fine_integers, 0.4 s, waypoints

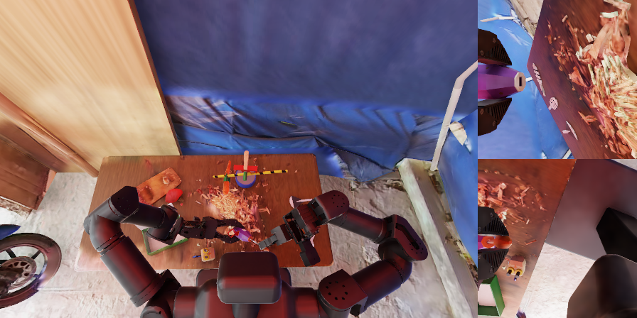R 189 -76 267, -15 44 -88, -35 81 47, 17. L 259 16 153, -7 -90 -44, 87 -27 41, 44. Camera 64 8 1268, 45 1 -90, -1 -100 -1
18875,-7594,26675,5933,-29305,-7361,1671,25919,1589,15272,18361,10317,-7258,4392

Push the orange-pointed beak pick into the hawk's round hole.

19482,-7001,25875,5941,-29282,-7353,0,25939,1582,15295,18379,10338,-7283,0
